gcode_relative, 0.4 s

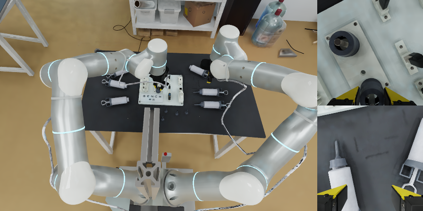R 665 -314 97, -1 1 -100, 98 -21 -1, 57. L 600 21 51, 0 0 -100, -49 -87 0, 32. Camera -95 20 1034, 49 0 -87, 4 -100 3

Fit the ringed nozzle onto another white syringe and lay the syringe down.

T1 G91 G1 X44.2 Y16.5 Z3.1 A0.0 B0.4 C-6.5 S58.4
T2 G91 G1 X0.0 Y0.0 Z0.0 A-0.1 B0.4 C-0.1 S19.9
